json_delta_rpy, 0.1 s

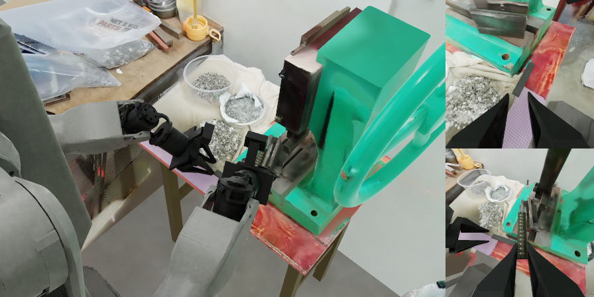R 481 -160 126, 69 32 -65, 41 -91 0, 18. L 474 -35 37, 41 -63 -66, -84 -55 0, 33. Camera -7 -512 1004, 45 41 -80, 69 -73 1

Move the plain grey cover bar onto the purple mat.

{"right": {"position": {"x": 2.7, "y": -0.2, "z": -0.9}, "rotation": {"roll": -0.1, "pitch": 0.0, "yaw": -0.1}, "grip": 0.00}, "left": {"position": {"x": 0.0, "y": 0.3, "z": -0.5}}}
